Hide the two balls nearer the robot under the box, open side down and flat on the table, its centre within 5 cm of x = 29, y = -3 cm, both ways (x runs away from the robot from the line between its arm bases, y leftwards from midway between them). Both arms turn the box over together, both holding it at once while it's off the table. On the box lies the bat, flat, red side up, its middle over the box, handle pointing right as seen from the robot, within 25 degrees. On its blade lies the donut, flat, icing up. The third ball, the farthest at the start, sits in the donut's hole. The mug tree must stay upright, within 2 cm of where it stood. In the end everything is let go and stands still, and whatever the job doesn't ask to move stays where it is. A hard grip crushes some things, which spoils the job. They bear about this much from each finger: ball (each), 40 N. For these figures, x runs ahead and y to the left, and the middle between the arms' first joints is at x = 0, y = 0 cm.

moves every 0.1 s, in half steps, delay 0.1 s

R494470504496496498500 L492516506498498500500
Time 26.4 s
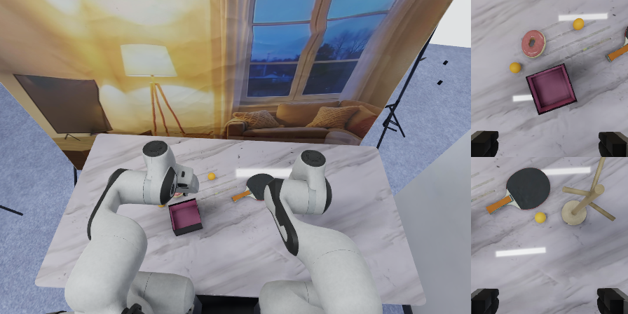C556 R562729356500600500600500497079e558643240 L452729361501600501600500497078e446643245

R488442507492492498500 L483534515494498500500
R486434507490490496500 L481540517494496500500
R480420511486486497500 L473556523492496500500
R477416515482482495500 L467570529490496500500
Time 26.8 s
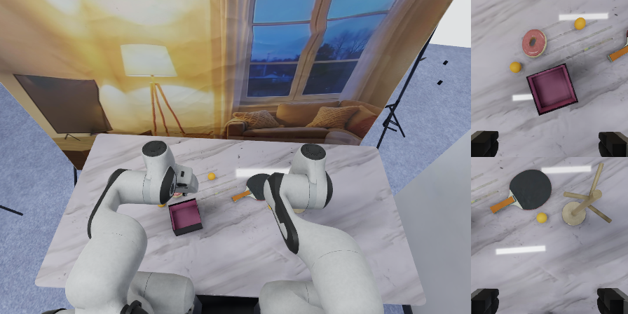C556 R561723357500600498600500499079e558643240 L451730362501600500600499498078e446642247

R475412519478478493500 L461578532488496501500
R481434519482482493500 L467566527488498501500
R482456535476478491500 L461572532486500501500
R480474547470472489500 L458576538486500503500
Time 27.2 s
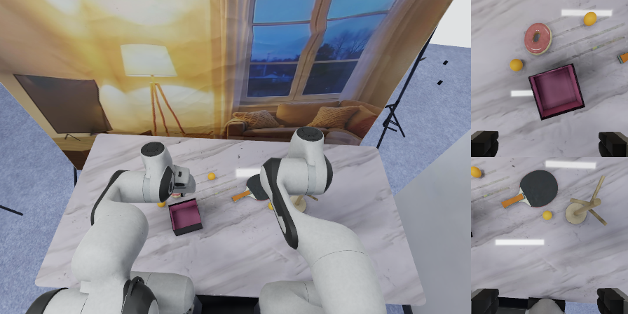C556 R556709358502600492600499508079e558642244 L447740364502600496600498502078e447639258

R484488547468474489500 L460568538488500503500
R483520561466472490500 L456574542486500503500
R485550569465472488500 L454580542486500503500
R489564567465472488500 L456576542486500503500
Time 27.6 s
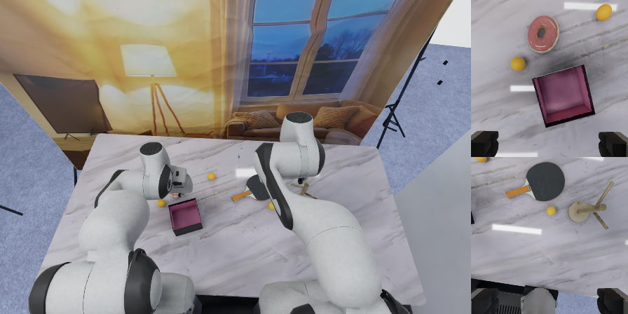C556 R553708363507598481598497520079e558639256 L443748368503600491600498505078e446637270

R489578565465472488500 L456578540486500503500
R489582563468472489500 L456578540486500503500
R489582563470472489500 L456578540488500503500
R492562548476478491500 L463562532490502502500
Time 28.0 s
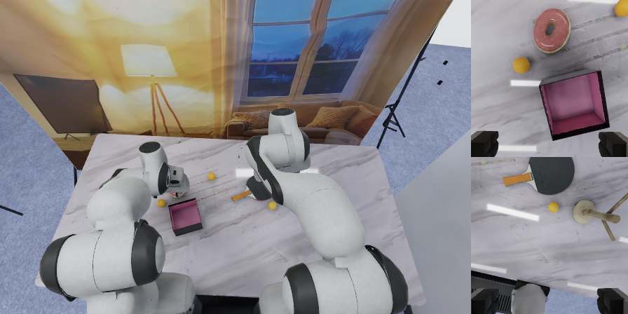C556 R551718370513594470595496530079e557637271 L439757372503599486600498507078e446637282

R496566544480480491500 L463562532490502502500
R500572542482482493500 L463564532490502500500
R500582542482480493500 L459570534490500500500
R502568536486484495500 L465560530492500500500
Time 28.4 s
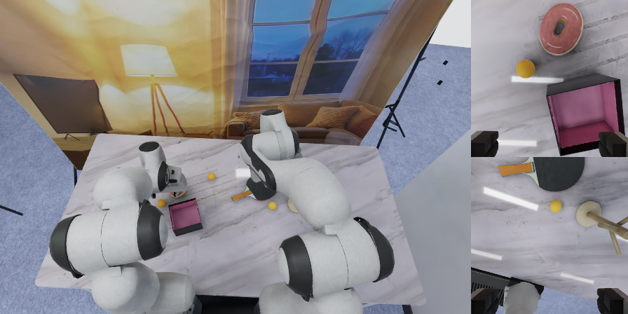C556 R550728375518591462592497538079e557638284 L435764375503598482600499509078e445638293

R502578536486486495500 L465566532490500500500
R503584534488486495500 L465568532490500498500
R505594534490484494500 L464572536490500498500
R505578528492486494500 L467562529492500498500
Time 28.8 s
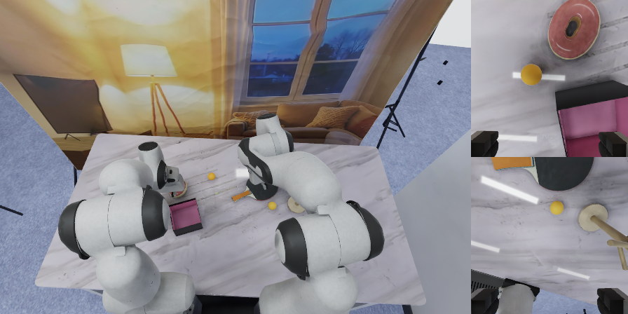C556 R550739379521588458591498542079e556640294 L431771378502598478599500511078e444641303

R505584526492488494500 L469566531492498498500
R505586526492488496500 L469568531490498496500
R507596526492488496500 L467572533490498496500
R507580524492490496500 L473562529492498496500
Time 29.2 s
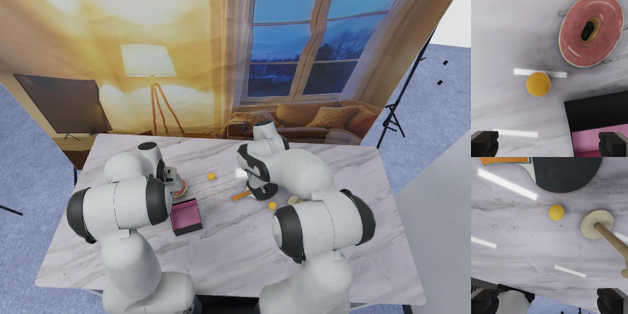C556 R550750381524587456589499546079e555643302 L427778381502597474599501512078e443645312

R509586522492490496500 L475556525492498496500
R511590524494490496500 L479550523494500496500
R513598523494490496500 L481546521494500496500
R513582519494492496500 L485538517496500496500
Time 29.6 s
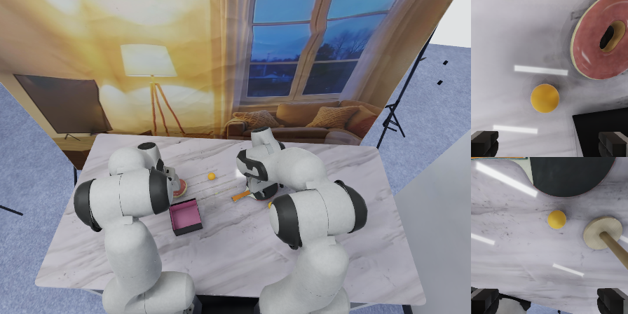C556 R551762382526585454588500548079e555646311 L424785384502596471599502513078e442649320

R515586519494492496500 L489528513
R515586521496492496500 L492522508
R515584521496492496500 L494516504
R513578519496492496500 L496512504
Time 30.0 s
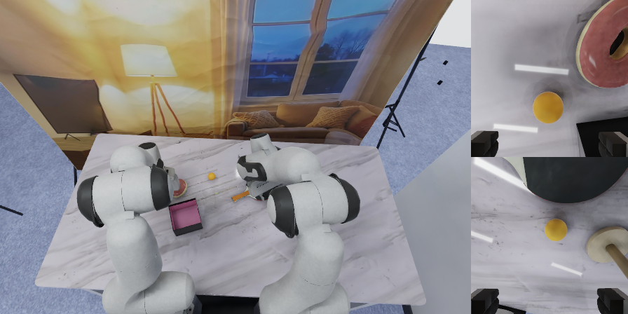C556 R552773383527584453586500550079e555651318 L422787386502595470599502514078e442651323

R511562518496494496500 L496512502
R511552518498494496500 L494512502
R509544516498494496500 L496510502
R509540516498494496500 L498508502
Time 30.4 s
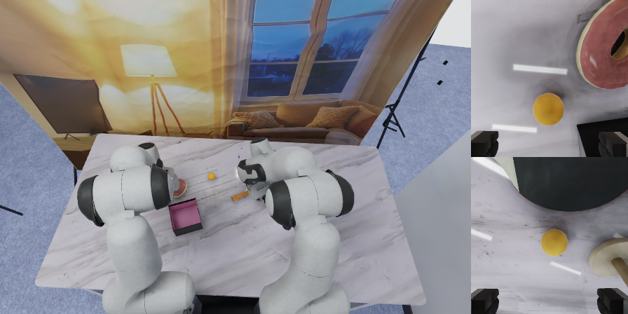C556 R553781384528583452586501552079e554655324 L422788386504595470599500513078e442652324

R509538514498496496500
R509536514500496496500
R511536512500496496500 L502496500
R511534512500494496500 L502496500
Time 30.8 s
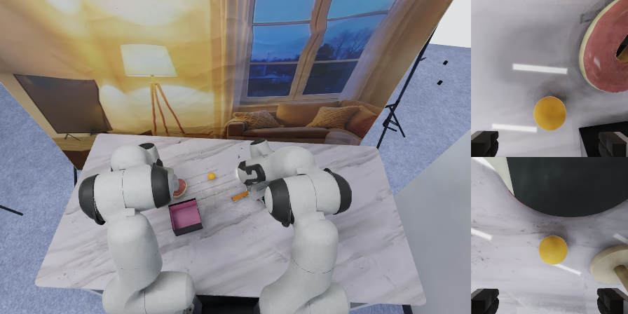C556 R553785385528583451585502552079e554657326 L422789386504595469599500513078e441653325

R509534512498494494500 L502496498
R509528512500496496500 L502496498
R506524510 L502496498
R506518510 L502496498
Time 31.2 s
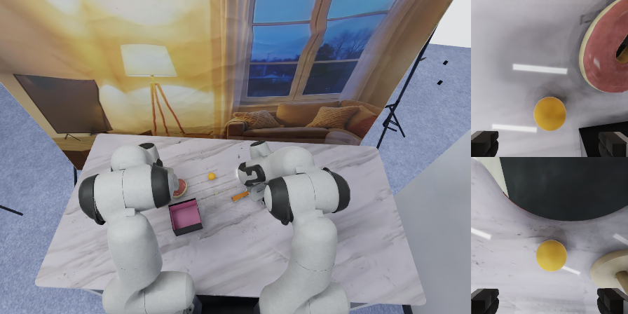C556 R553787385529582451585502553079e554658328 L422789386504595469599500513078e441653325

R506514508 L502496498
R506514508 L502496498
R506514508 L502496498
R504514508 L502496498
R502512506 L502496498
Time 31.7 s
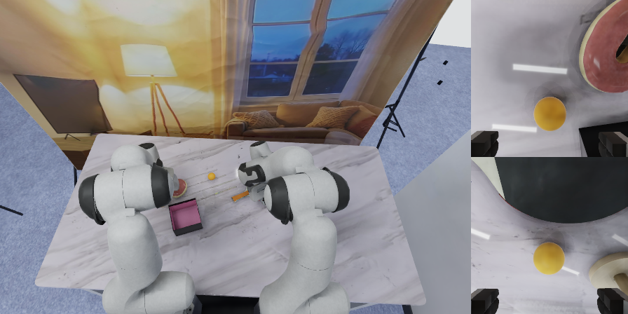C556 R554788386529583452585501553079e554659328 L422789386504595469599500513078e441653325

R500508504 L502496498
L502496498
L502496498
R500496500 L502496498
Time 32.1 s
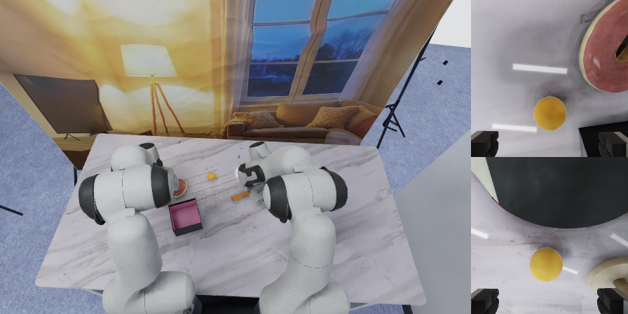C556 R554790386531582452584500554079e554660330 L422789386504595469599500513078e441653325

R500494498 L502498498
R502494498
R502496496
R502496496
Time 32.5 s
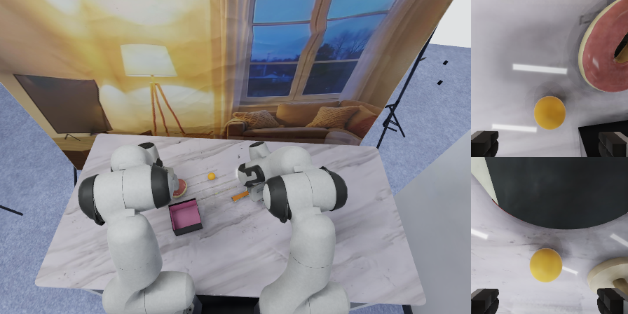C556 R554790387531582452584500554079e554661330 L422789386504595469599500513078e441652324

R500496496
R500496496
R500496496
R500496496
R500496496
R500496496
R500496496
R500496496
R500496496
R502520492 L500524498
R501544488 L500550496
R503560486 L500566494
R505572486 L500578496
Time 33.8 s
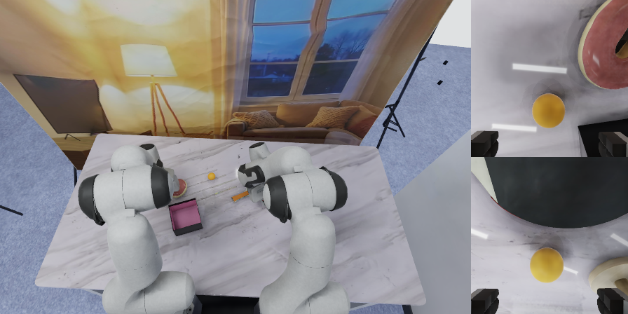C556 R554791386531582452584500554079e554661330 L422790385504595469599500513078e441653325

R509572488 L498578498
R512566489 L496572500
R510554494 L494558502
R508542496 L494546504
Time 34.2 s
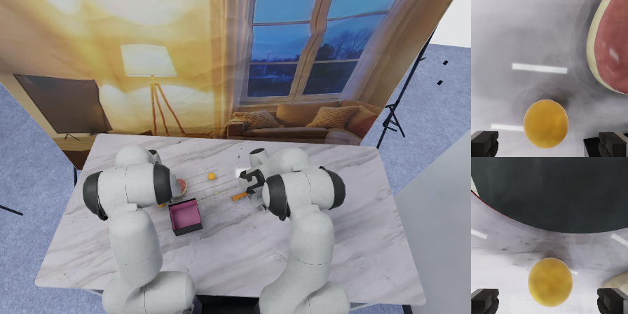C556 R555798383531582452584500554079e554663332 L423798383504595469599500514078e441656329

R504530500500500500495 L494534508500500500495
R504524504500500500495 L492526510502500498495
R502522504500500500495 L493522512502500498495
R502522506500500500495 L493522512502500500495
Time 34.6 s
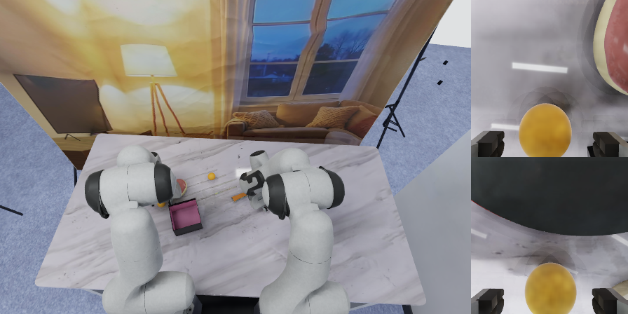C556 R556800382531582452584500554071e554664333 L423800382504595469599501514070e441657330

R502522506500500500495 L492522510502502500495
R502522506500500500495 L492522510502502500495
R502520506500500500495 L492520510500502500495
R502516506500500500495 L494516508500500500495
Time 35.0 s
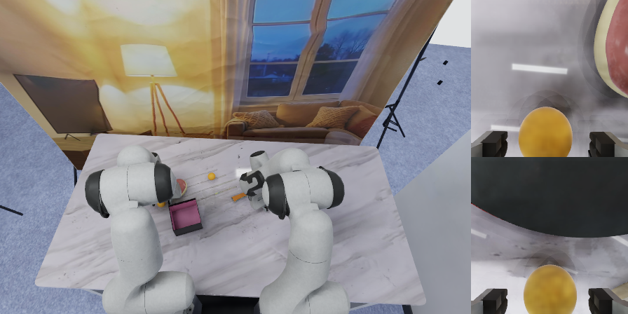C556 R556801382531582452584500554060e554664333 L423801383504595470599500514057e441658331

R500510506500500500495 L496510508500500500495
R498504508500500500495 L498504508500500500495
R498498508500500500495 L500498504500500500495
R498496506500500500495 L500496502500500500495
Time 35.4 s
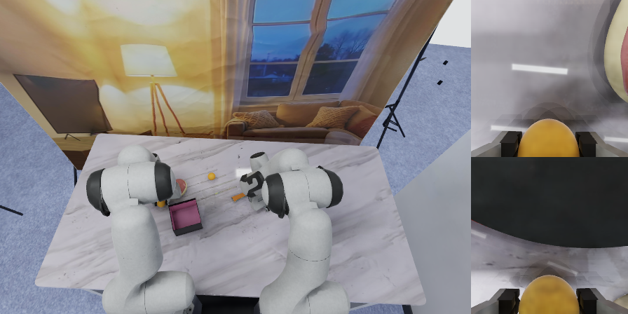C556 R556803382531582452584500554048e554666335 L422803384504595469599500513046e440659333

R500496502500500500495 L500496498500500500495
R500496498500500500495 L500496498498500500495
R500498496498500500495 L500496496498500500495
R500498496498500500495 L500496496498500500495
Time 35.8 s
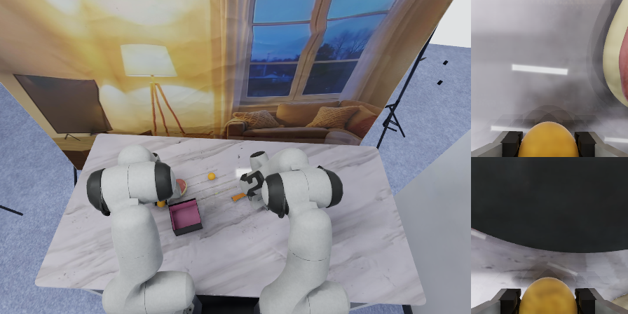C556 R556803383531582452584500554041e554666335 L422803384504595470599500513039e440660333

R500498496498500500495 L500496496498500500495
R500498496498500500495 L500496496498500498495
R500498496498500500495 L500496496498500500495
R498462496500500502509 L504460496500498498509
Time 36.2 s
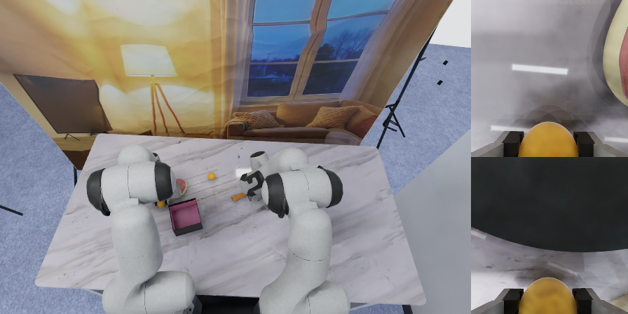C556 R556803383531582452584500554039e554666335 L422803384504595469599500513038e440659333

R496428494502498504500 L506422496
R483396487509490514500 L526380491498488498500
R473370475515482525500 L545350482498478496500
R468384461517478533500 L561354471498470496500
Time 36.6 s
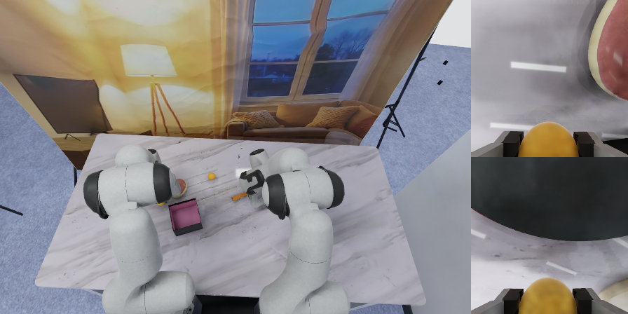C556 R555797384531583453583500556039e554663332 L423796384506594467599499515039e441656328

R472406447518480535500 L572374463498466496500
R473434443518482535500 L576400455498466498500
R482460451513488529500 L560436457498472498500
R480474453515488531500 L564450457496470498500
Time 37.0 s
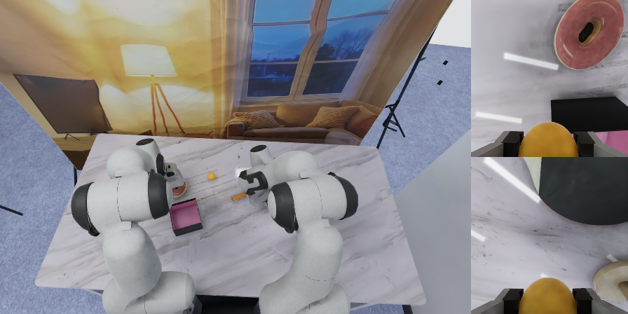C556 R550784380524590464575507566039e556652319 L433776382515593467595496530039e443646314

R476478457515486533500 L570456455494464496500
R474478459517484533500 L572458457494462498500
R472476455520482535500 L582462454492458496500
R470474451522480539500 L588466450492454496500
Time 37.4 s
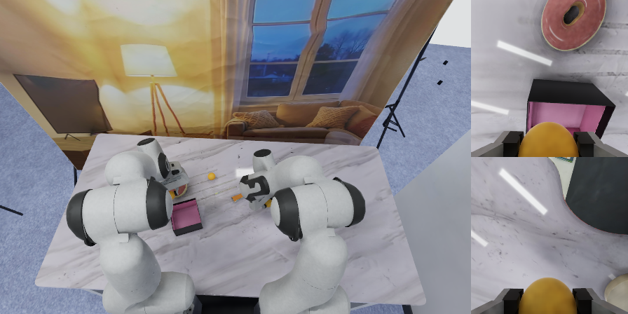C556 R546784377514595471568512573039e557648313 L442770378523592467589494545039e445643307

R476476455519484533500 L572476455494462498500
R478478453521482531500 L574484451494460498500
R478480453521480533500 L580488450492456496500
R482482459519484529500 L566492457494462498500
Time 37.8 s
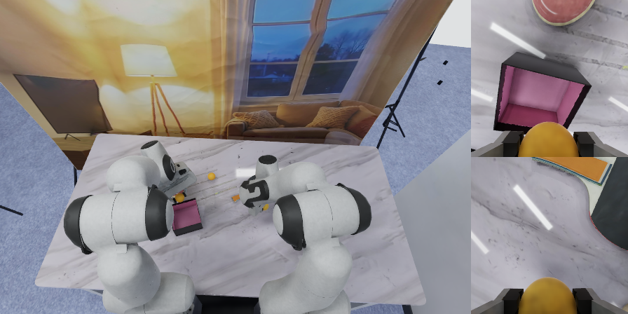C556 R541783373501598479557517580039e557645308 L454768373533589469578492562039e447641302

R484482457521482529500 L570496455494460498500
R482482457523482531500 L576500455494454498500
R488484462521484525500 L562500459496460500500
R488484460523482525500 L568504455496458500500
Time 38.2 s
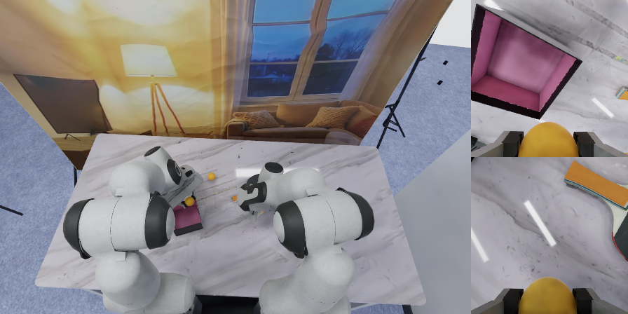C556 R536783369487598485546519587039e556643304 L465768369543586471565492575039e448640299

R488486458523482527500 L572506453494456500500
R492486464521484523500 L560504459496462502500
R496488464523484523500 L564512457494462502500
R494490464523484523500 L568518457494458502500
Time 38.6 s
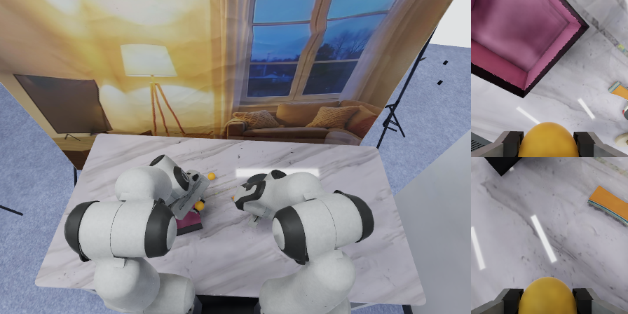C556 R532783365475596490536519591039e555642302 L474769365550583476552493585039e450639296

R497490466523486521500 L562520459494460502500
R499496466523486519500 L562532457494462502500
R501498468523486519500 L562540457494462502500
R501502466523484519500 L564550459492462502500
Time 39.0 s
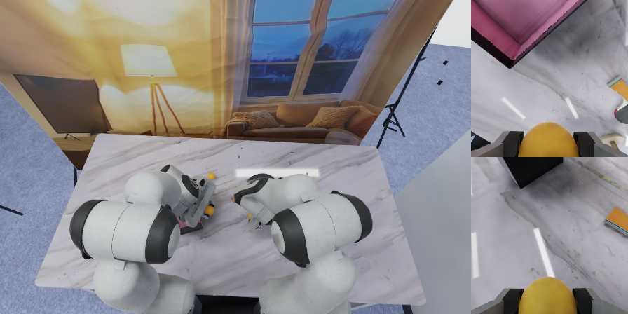C556 R527784361462592495526516595039e555642301 L485772362556581484536494593039e452639295

R507502472517490513500 L545546466492472504500
R503508472515490513500 L541558470492476504500
R499516472515490517500 L541570474492476504500
R493524470515486521500 L549582474492476504500
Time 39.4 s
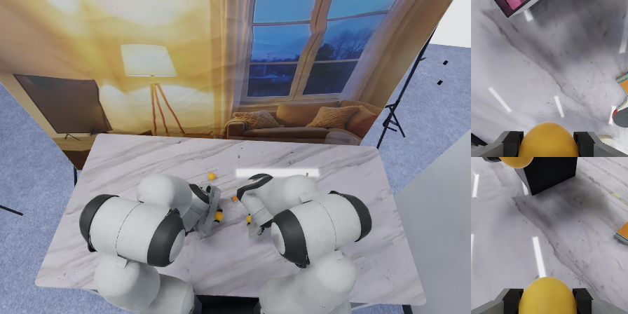C556 R525785358454589499517510598039e554642301 L495776358561579491521496598039e455640297

R499526472513490517500 L539576476494482504500
R497542474511490518500 L539582480494484506500
R493550476511490518500 L536580488494486504500
R491552478511492518500 L532576491496486504500
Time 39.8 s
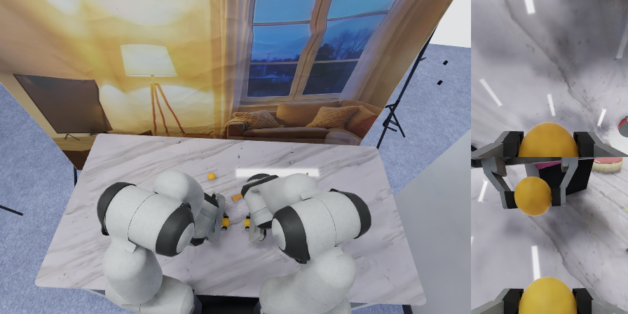C556 R523787355446584501509505599039e555643304 L502784354563578495510498599039e460643305

R491554486509494514500 L526576493496490506500
R492554494506498510500 L518570495496494508500
R494550500506500508500 L512562497496496508500
R498538502504502506500 L506548498496498508500
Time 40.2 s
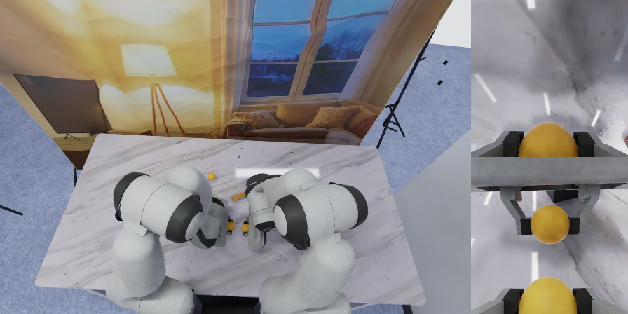C556 R520794352440580500503502600039e557647311 L507792353564577498505499600039e463647313

R502534504 L502544498498498508500
R506530506 L500538496498500508500
R508530506504504498500 L500538496500500508500
R510530504504504498500 L500538494498500508500
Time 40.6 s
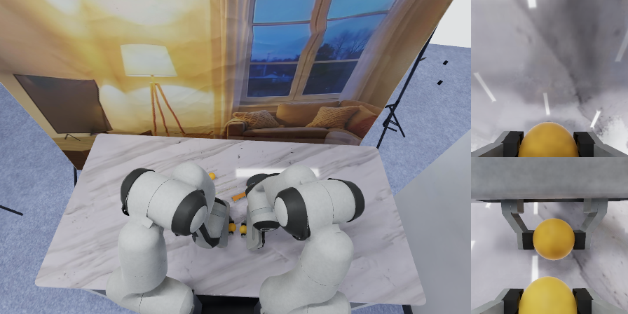C556 R518797352437578500502502600039e558650317 L508796353564577498504500600039e465650318

R512532501504504496500 L500538494498500508500
R512534501504506496500 L498538494498500508500
R514530501504506496500 L496534494498500510500
R514524501502504494500 L494528494500500510500
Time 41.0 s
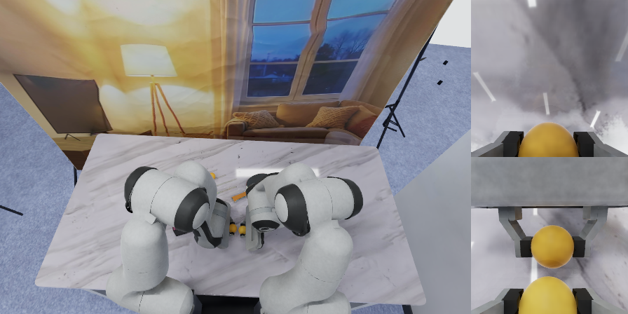C556 R517799352436577500502501600039e559652320 L509799353565576498504500600039e466652321

R516518501502504494500 L494524494500502508500
R516514501502504494500 L494520494500502508500
R516512499504504494500 L494518494498500508500
R516512499504504494500 L492516494498500508500
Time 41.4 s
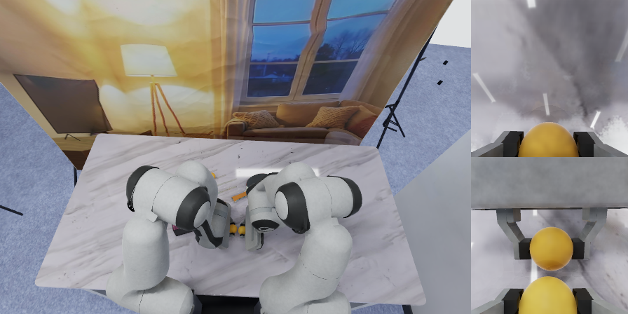C556 R517801352436577501503501600039e559653321 L509800353564577498504499600039e467653322

R514512499502502494500 L494516494498500506500
R508510498 L496512496
R504506498 L498506500
L498502502
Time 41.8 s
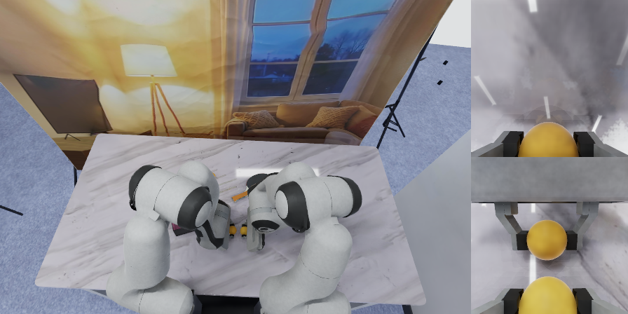C556 R519802352439579502504501600039e560654322 L509802352562579497504501600039e467654323

L498498504
L498498502
hold
hold
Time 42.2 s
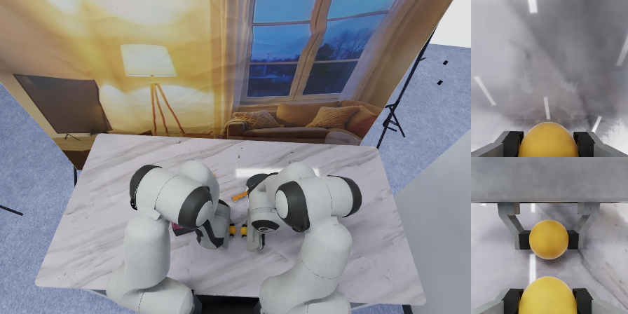C556 R519802352439579502504500600039e560654322 L508803352562579497504500600039e468654323

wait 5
R500500500500502502528 L500498500500500500528
R500500500500502502528 L500498500500500500528
R500500500500500502517 L500498500500500500518
hold
hold
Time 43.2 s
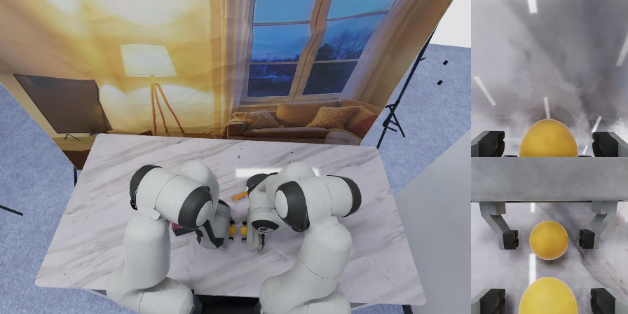C556 R519802352439579502504501600068e560654322 L508803352561579497504500600068e468654323

hold
R506478502 L486464501
R514460499 L472430501
R520430499500502500500 L442396509500504502500
R528400499 L416370510500506502500
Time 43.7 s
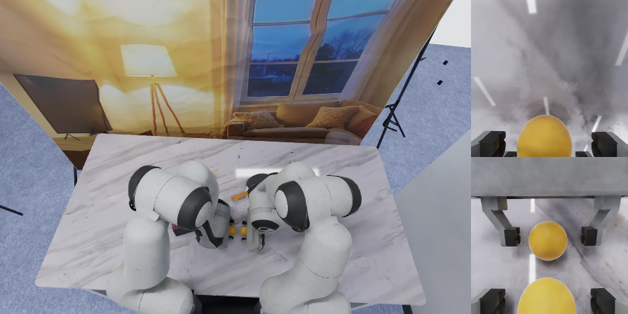C556 R519802353438579502504500600068e559652320 L507799354561579497505500600067e465651319

R508400494500508498500 L400374512500508502500
R487412485500514494500 L398392508500508500500
R465432474498516492500 L402414504498510500500
R467452471498512494500 L428444495496508500500
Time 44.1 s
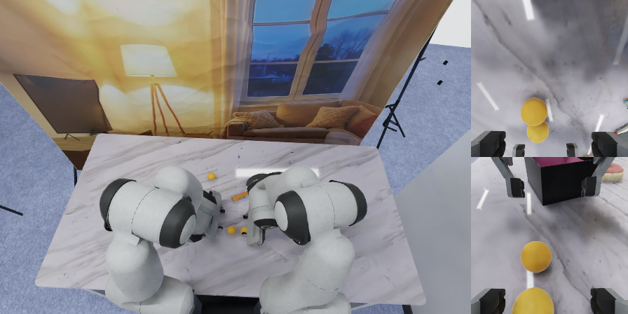C556 R519793356438578506509500600068e557648313 L495785359560580496510497599067e459643307

R461466474498514492495 L430462497494510502495
R459474480498516490495 L426472501492512502495
R453476484498520490495 L414474508492514504495
R464476490498516492495 L428476507494510502495
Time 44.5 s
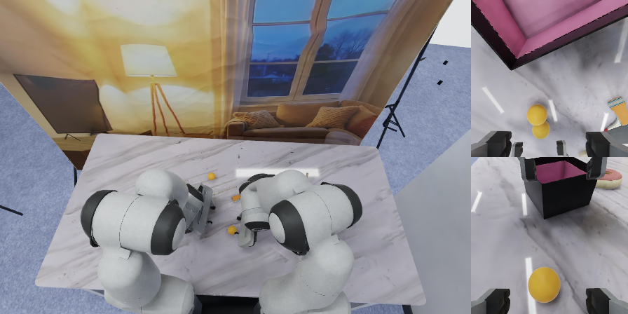C556 R511790353439579508515501599061e553646309 L484779361559581493516497599059e453641301

R458474496500518492495 L427476515496508502495
R456474500500520492495 L425478517496510502495
R448474502500522492495 L415480522496514504495
R458476500500516492495 L429482517494512504495
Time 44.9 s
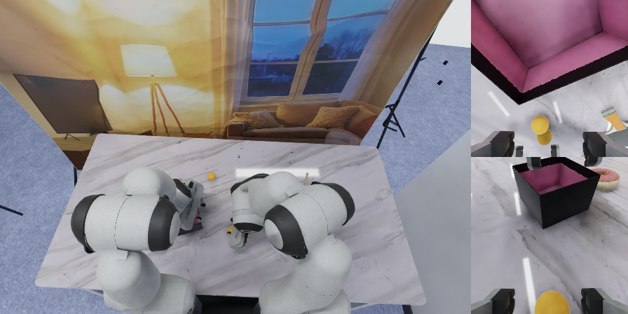C556 R504788352442581513523501597048e550645308 L473777364557581490521497598047e450640300

R456480500500516492496 L425486519494512504500
R454482500498518492495 L421490520494514504496
R446484500498520492500 L411494524494516504495
R456488500498514494500 L427498519494512502500
